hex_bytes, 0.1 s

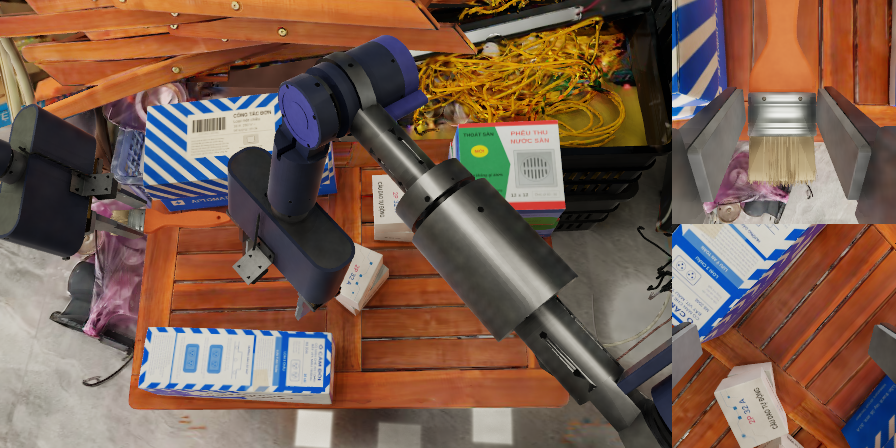R -122 727 223, -23 96 -14, -66 -4 75, 90. L -319 753 320, 46 89 1, 2 0 -100, 36. Camera 884, -7 93 37, 100 7 0

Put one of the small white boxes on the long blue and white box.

6C378B7E68287FE700000800800800800800800FFF
